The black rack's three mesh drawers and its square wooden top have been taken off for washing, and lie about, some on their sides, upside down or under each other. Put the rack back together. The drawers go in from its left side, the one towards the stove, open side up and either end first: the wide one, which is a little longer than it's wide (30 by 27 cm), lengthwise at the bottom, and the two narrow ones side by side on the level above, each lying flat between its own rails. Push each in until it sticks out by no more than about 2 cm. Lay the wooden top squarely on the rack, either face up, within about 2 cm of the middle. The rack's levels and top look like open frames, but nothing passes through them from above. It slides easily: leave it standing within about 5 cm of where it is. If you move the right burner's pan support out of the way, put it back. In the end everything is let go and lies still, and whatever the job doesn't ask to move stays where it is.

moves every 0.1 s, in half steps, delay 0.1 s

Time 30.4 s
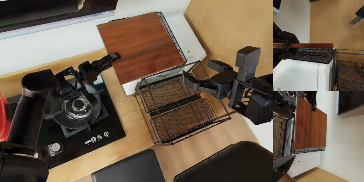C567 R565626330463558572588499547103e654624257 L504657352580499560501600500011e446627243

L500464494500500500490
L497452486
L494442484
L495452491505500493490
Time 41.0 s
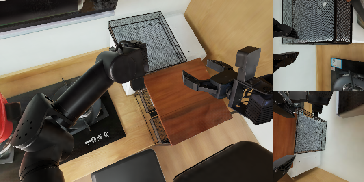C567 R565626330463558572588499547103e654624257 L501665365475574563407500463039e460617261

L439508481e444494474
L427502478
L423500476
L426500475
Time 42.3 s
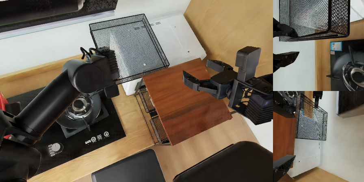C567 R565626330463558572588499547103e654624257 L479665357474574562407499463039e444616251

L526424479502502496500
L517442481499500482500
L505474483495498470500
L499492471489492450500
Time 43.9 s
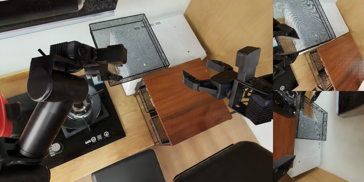C567 R565626330463558572588499547103e654624257 L509653330552582522514518403039e449628244

L570510504458456528500e553410620
L547502507474472526500e533404596
L517492511489484521500
L505494509495492511500
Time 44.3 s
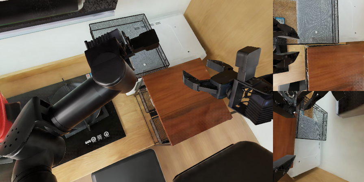C567 R565626330463558572588499547103e654624257 L519655330534593513536500407039e458618259

L505496504
hold
hold
hold
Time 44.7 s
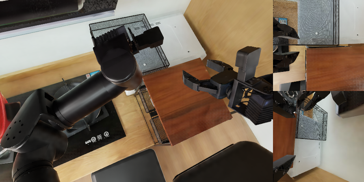C567 R565626330463558572588499547103e654624257 L519655331533594513536500407039e459615262

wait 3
L504512502
L507524503
L516544504498500499492
L521558507498500499492e516522494
L518552503498500499486e510516496
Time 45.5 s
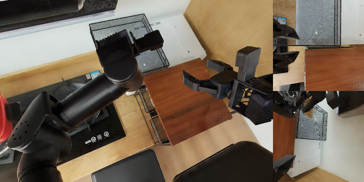C567 R565626330463558572588499547103e654624257 L521661332532594513537500407036e461618261

L513536501498500499489
L508518501500500500493
L505506498
hold
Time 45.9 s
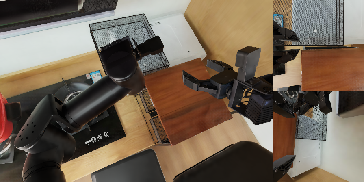C567 R565626330463558572588499547103e654624257 L523667333532594512537500407024e463620261

hold
L500502500501500498476
L502502501501500498477
L500500500500500500486
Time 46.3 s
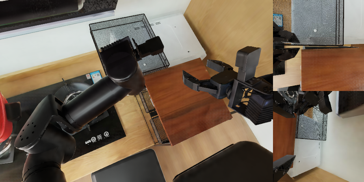C567 R565626330463558572588499547103e654624257 L524667333533594513537500407003e463620260

hold
L489480495501500498500
L480460491
L466452494504500495498
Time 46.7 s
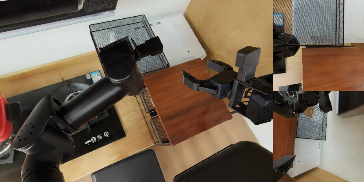C567 R565626330463558572588499547103e654624257 L522666331533594511537498407003e462620260

L459452494506500492498
L471474496504500495498
L489492500e484490497
L502496501e493490501
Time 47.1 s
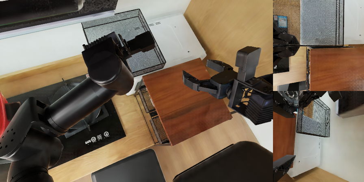C567 R565626330463558572588499547103e654624257 L517659329537592513536499407003e455618258

L496494505
L498494506
L498496504
hold
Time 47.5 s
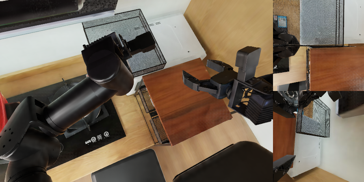C567 R565626330463558572588499547103e654624257 L517659330536592513536499407003e454617257

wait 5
L484492496502498496498
L472486490503498493498
L440476468504500491498
L417468445503500488498
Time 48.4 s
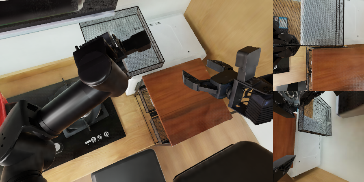C567 R565626330463558572588499547103e654624257 L513656328540591515536500407003e450618253

L406478430508508491498
L411494419510516496498
L407516406508526508498e414488379
L396526408507532518498e416464380
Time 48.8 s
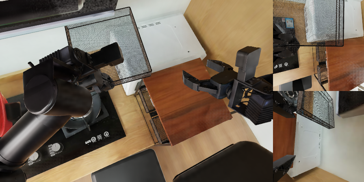C567 R565626330463558572588499547103e654624257 L496652313546587517526505404003e434620235

L380536423510538533498
L378546435512542538498
L379552438510546533498
L375552441511548526498
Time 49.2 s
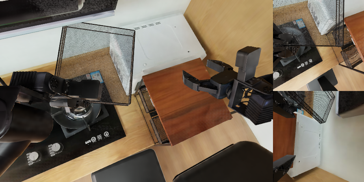C567 R565626330463558572588499547103e654624257 L475658299531594514491517402003e421611213

L379554442511546515498
L425538457505526504498
L426538454504526502498
L452524469506524500498
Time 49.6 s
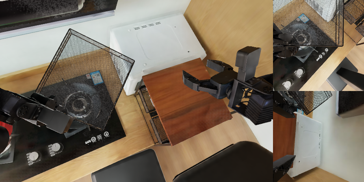C567 R565626330463558572588499547103e654624257 L456667288528595514456526414003e416601198

L450556449500534506498
L465584429503562508498
L487606418489566511498
L516602426479566515498
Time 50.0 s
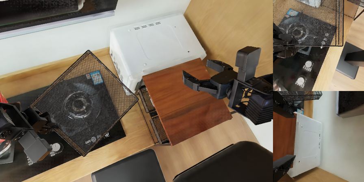C567 R565626330463558572588499547103e654624257 L446682275522597503425519436003e417604200

L561582463471554518498
L581562489464538524498e551590604
L602538521464522524498
L608524537465508526498
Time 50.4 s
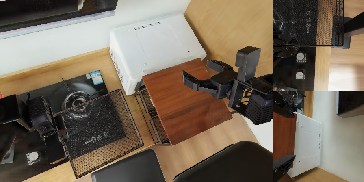C567 R565626330463558572588499547103e654624257 L456695269504597477410493458003e423616213

L585510536477504518498
L549502527486504513498e526480583
L513498514494500508498
L503498508
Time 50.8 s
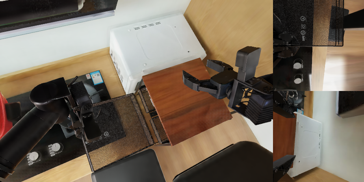C567 R565626330463558572588499547103e654624257 L470698274491592462411476462003e432620232

hold
L500502496
L500502496
L500502496
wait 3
L514504502
L529506508
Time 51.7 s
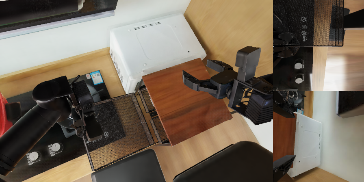C567 R565626330463558572588499547103e654624257 L471697275491592462411475462003e432619234

L547512518501502498498
L556516522e523492542
L567520526502502496498e528488551
L568516535503504497498
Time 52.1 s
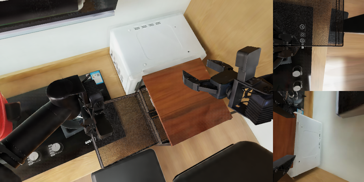C567 R565626330463558572588499547103e654624257 L480701277492592462411477462003e437620239

L579518538502502494498
L587520537502502494498
L581534534505502489498e549500544
L574548529508502482498e542500535
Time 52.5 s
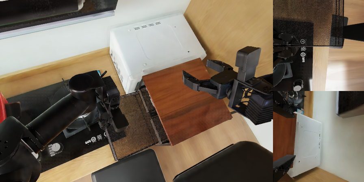C567 R565626330463558572588499547103e654624257 L496705285497593464409482462003e446622248

L560552532509502484498
L563556531508502482498
L575548527504502484498
L580538527505502489498
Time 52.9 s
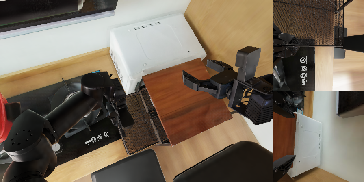C567 R565626330463558572588499547103e654624257 L511717292509595469408497461003e457624254

L570520523503502493498
L552508516
L528504510500500500532
L512502503500502500532
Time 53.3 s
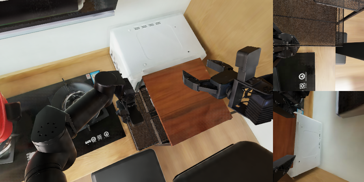C567 R565626330463558572588499547103e654624257 L521720296512595470407500462006e466625258

L500502500500500500524
L498502499500500500509
hold
hold
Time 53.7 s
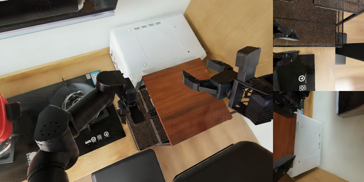C567 R565626330463558572588499547103e654624257 L522720296513595470407500462033e467625258

hold
L502498494504500491500
L507494490509502480500
L509486480518502458500
L514478473526502439500
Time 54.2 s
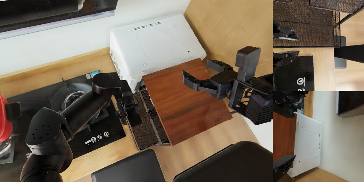C567 R565626330463558572588499547103e654624257 L526718294530593478409521465033e459626253

L503482473526500433500
L506488481527500427500
L526494496524500434500
L538498507520500443500
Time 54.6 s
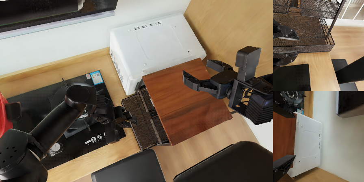C567 R565626330463558572588499547103e654624257 L529714292571570494431568475033e448629243

L533498505513500464500e527524498
L544498510507500479500e534520508
L559496520506500481500
L559498520505502487500
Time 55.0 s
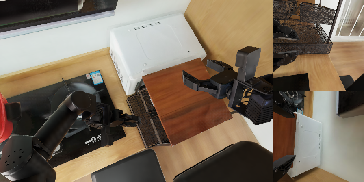C567 R565626330463558572588499547103e654624257 L536714293584555498446582481034e452632243

L547500518503502493500
L524500510
L509500504
hold
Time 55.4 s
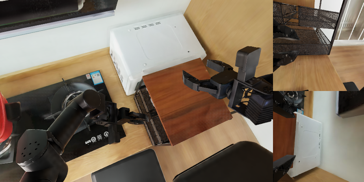C567 R565626330463558572588499547103e654624257 L544714296587550499450585483034e458633247

hold
L483498495
L466496488
L431476473500498500516
L407454463500498500516
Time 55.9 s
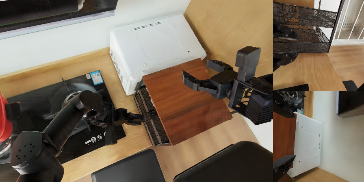C567 R565626330463558572588499547103e654624257 L538711293587550498451585483038e452631243

L395438462499498502537
L404426466500500500530
L431440477502500501529
L453462489502498501517
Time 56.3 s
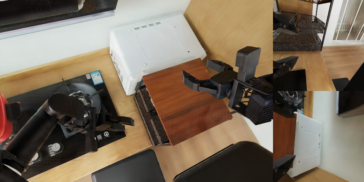C567 R565626330463558572588499547103e654624257 L521700286586550498450585482072e438627234

L481480494500500500509
L494492500
L501496503
L500496500
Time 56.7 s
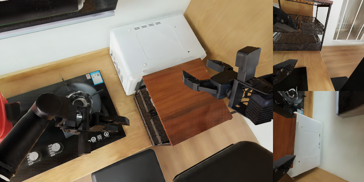C567 R565626330463558572588499547103e654624257 L517697285586551499450585482085e434624231

hold
hold
hold
hold
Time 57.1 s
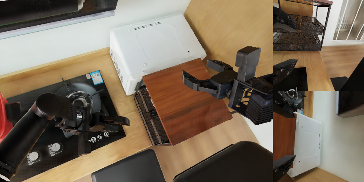C567 R565626330463558572588499547103e654624257 L517696285586551499450585482085e434624231

hold
hold
hold
hold
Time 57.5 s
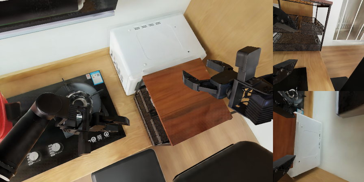C567 R565626330463558572588499547103e654624257 L517696285586551499450585482085e434624231

hold
hold
hold
